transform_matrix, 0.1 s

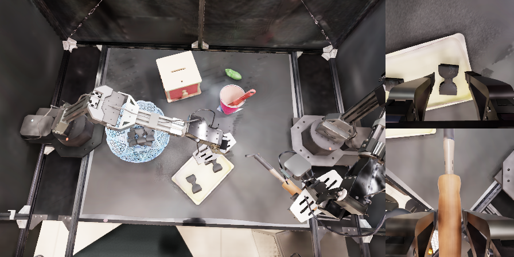R -231 -290 241, 15 5 -99, 65 -75 6, 29. L -84 -61 41, -1 -2 -100, 52 -86 1, 45. Camera -298 9 964, 33 1 -94, 4 -100 0
right matrix: 0.742 0.654 0.147 -0.231 0.655 -0.754 0.051 -0.290 0.144 0.058 -0.988 0.241; gripper: 0.029
left matrix: 0.855 0.518 -0.012 -0.084 0.518 -0.855 -0.017 -0.061 -0.019 0.008 -1.000 0.041; gripper: 0.045

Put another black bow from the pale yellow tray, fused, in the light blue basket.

right matrix: 0.743 0.653 0.145 -0.231 0.653 -0.755 0.052 -0.290 0.144 0.056 -0.988 0.241; gripper: 0.000
left matrix: 0.856 0.517 -0.010 -0.083 0.517 -0.856 -0.002 -0.058 -0.009 -0.003 -1.000 0.027; gripper: 0.046
